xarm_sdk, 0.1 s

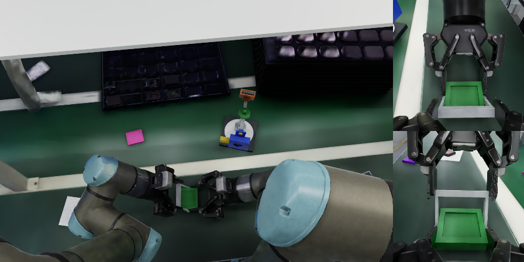R 320 -18 17, 8 81 -59, 100 -9 1, 67. L 324 26 56, -5 -59 -81, -100 9 0, 76. Camera 72 2 1024, 43 -5 -90, -11 -99 0
right.set_servo_cartesian([320.0, -17.7, 16.8, 179.3, -54.0, 85.5])
right.set_gripper_position(650)
left.set_servo_cartesian([323.8, 26.0, 56.2, 179.9, -36.3, -94.9])
left.set_gripper_position(740)

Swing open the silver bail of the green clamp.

right.set_servo_cartesian([320.0, -17.7, 16.8, 179.2, -54.0, 85.6])
right.set_gripper_position(563)
left.set_servo_cartesian([323.8, 29.1, 54.6, 179.9, -36.3, -94.9])
left.set_gripper_position(657)
